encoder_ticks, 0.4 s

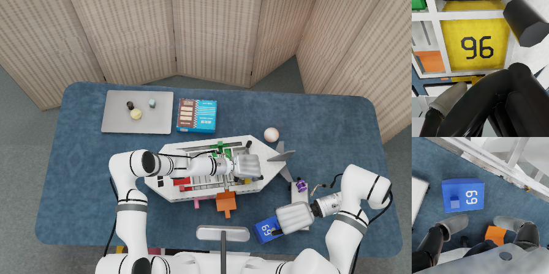R joints 62 -71 -45 -69 -137 107 -17, 160 -202 200, -12 23 -97, -42 87 26, 34, tips 3 96 124, -8 127 146, -14 80 85, -30 80 74, -46 82 67. L joints -90 -88 3 -77 94 38 -9, 330 -103 151, -33 -14 -94, 15 -98 9, 34, tips 8 94 125, 27 124 145, 22 86 74, 40 82 70, 57 84 61. Camera -16 50 1337, 40 0 -92, 3 -100 1
2756,1243,1535,1266,491,3267,1856,34,3,96,124,-8,127,146,-14,80,85,-30,80,74,-46,82,67,1024,1050,2082,1169,3116,2482,1948,34,8,94,125,27,124,145,22,86,74,40,82,70,57,84,61

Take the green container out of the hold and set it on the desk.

2756,1243,1535,1266,491,3267,1856,40,3,97,123,-8,127,146,-14,80,85,-30,80,74,-46,82,67,981,1164,2097,1120,3142,2461,1908,40,8,95,124,27,124,145,22,86,74,40,82,70,57,84,62
